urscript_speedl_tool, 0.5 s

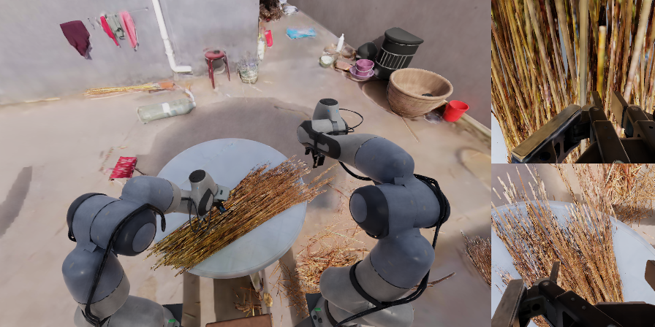R 304 861 740, 0 100 -1, 25 -1 -97, 87. L -148 1056 590, 17 98 12, -56 0 83, 18. Camera 1132, -2 76 65, 100 2 0

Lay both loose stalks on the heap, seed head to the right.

speedl(in_tool([0.000, 0.000, 0.000, 0.00, 0.00, 0.00]), a=5) # right
rq_move(0) # right
speedl(in_tool([-0.012, 0.006, -0.073, 0.00, 0.00, 0.00]), a=5) # left
rq_move(187) # left
